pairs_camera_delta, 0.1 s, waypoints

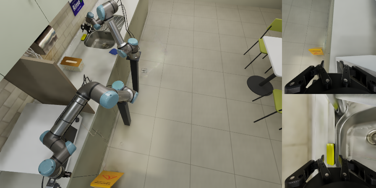R -751 -824 1842, -52 32 79, 83 40 38, 58. L -537 560 946, -17 60 79, -98 -18 -8, 62. Camera 1293, 0 -49 -87

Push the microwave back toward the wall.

R: position x=+0 y=+0 z=+0 rotation rx=+0.2 ry=+0.4 rz=+0.0 grip=-1 | L: position x=+2 y=-2 z=-6 rotation rx=-0.8 ry=-0.4 rz=+0.0 grip=-1
